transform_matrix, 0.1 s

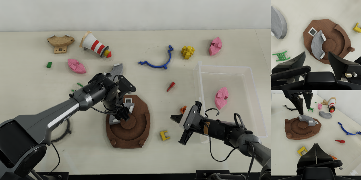R 230 -161 94, 42 66 -62, 88 -46 10, 0. L 273 61 95, 6 -6 -100, -76 -65 0, 70. Camera 9 -10 834, 42 -1 -91, -1 -100 0
right matrix: 0.220 0.881 0.418 0.230 0.592 -0.461 0.661 -0.161 0.776 0.102 -0.623 0.094; gripper: 0.000
left matrix: 0.645 -0.762 0.055 0.273 -0.760 -0.647 -0.062 0.061 0.083 -0.002 -0.997 0.095; gripper: 0.070

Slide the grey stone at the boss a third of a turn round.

right matrix: 0.204 0.934 0.293 0.195 0.584 -0.356 0.730 -0.142 0.786 0.022 -0.618 0.083
left matrix: 0.646 -0.761 0.054 0.273 -0.759 -0.648 -0.063 0.061 0.083 0.000 -0.997 0.095; gripper: 0.069
